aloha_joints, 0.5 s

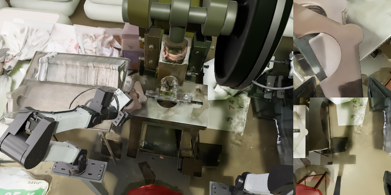R joints -13 76 97 -84 -7 -11, 274 -352 305, 47 2 -88, 1 -100 -2, 98. L joints -19 70 20 3 13 14, 264 182 40, 55 -42 -72, -61 -80 1, 59. Camera -204 -2 874, 56 10 -82, 18 -98 0
[-0.328, 1.227, 0.342, 0.046, 0.223, 0.236, 0.60, -0.223, 1.333, 1.697, -1.459, -0.123, -0.200, 1.00]

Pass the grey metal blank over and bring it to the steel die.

[-0.337, 1.299, 0.361, 0.108, 0.216, 0.230, 0.60, -0.223, 1.333, 1.697, -1.459, -0.123, -0.200, 1.00]
